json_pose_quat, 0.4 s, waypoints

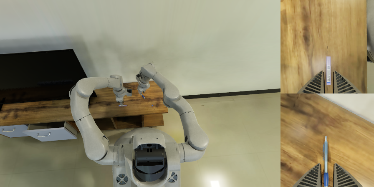R 610 10 37, 15 9 -99, 53 -85 0, 24. L 503 184 46, 0 0 -100, -100 1 0, 17. Camera -138 27 1264, 52 0 -86, -4 -100 -2
{"right": {"position": [0.610, 0.010, 0.037], "rotation": [0.022, -0.958, -0.273, -0.083], "gripper": 0.024}, "left": {"position": [0.503, 0.184, 0.046], "rotation": [0.003, -0.705, 0.709, 0.000], "gripper": 0.017}}

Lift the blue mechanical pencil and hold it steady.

{"right": {"position": [0.611, 0.012, 0.038], "rotation": [0.025, -0.958, -0.271, -0.084], "gripper": 0.026}}
